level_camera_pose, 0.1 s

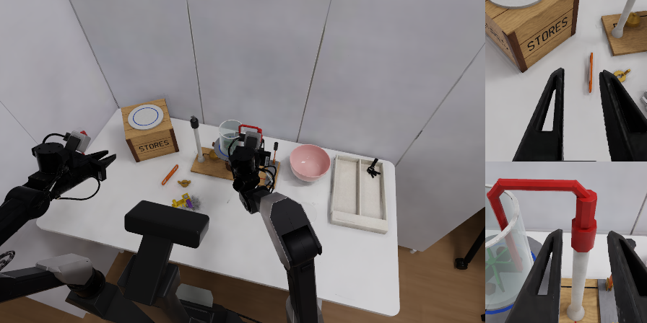R 45 734 617, 23 17 96, 97 1 -23, 29. L -381 688 526, 38 42 83, 91 -1 -41, 28. Camera 965, 0 81 59, 100 0 0
R511684404523517596597501477029 L405672381538542583591499459028

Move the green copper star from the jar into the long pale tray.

R512683405523517596597501476030 L405672381538542583591499459029
